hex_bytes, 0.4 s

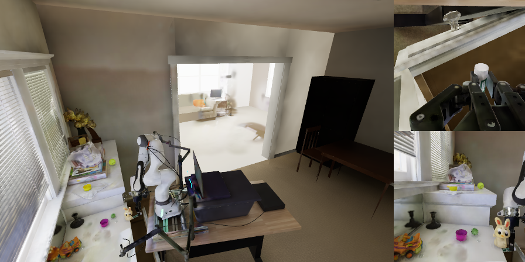R -518 1297 1252, 12 91 -39, 10 -40 -91, 18. Camera 1011, 0 37 93, 100 0 0

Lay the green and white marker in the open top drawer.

7FB7FD801800800800FFF
